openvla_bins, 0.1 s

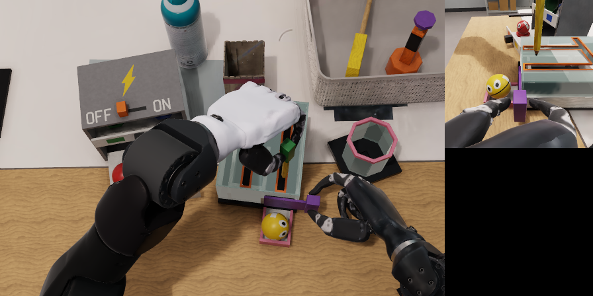R 138 85 840, -86 6 51, 15 -92 37, 23, tips -16 95 167, -16 143 177, -33 104 137, -39 104 115, -53 104 115. L 85 5 705, 53 62 58, 66 -73 18, 14, tips 42 112 146, 41 156 144, 50 117 106, 63 116 91, 86 113 82. Camera 876, -6 -38 -92

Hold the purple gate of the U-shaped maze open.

131 128 121 126 129 126 115 128 128 128 128 128 128 128 128 128 128 128 128 128 128 128 127 121 129 130 126 126 14 128 128 128 128 128 128 128 128 128 128 128 128 128 128 128
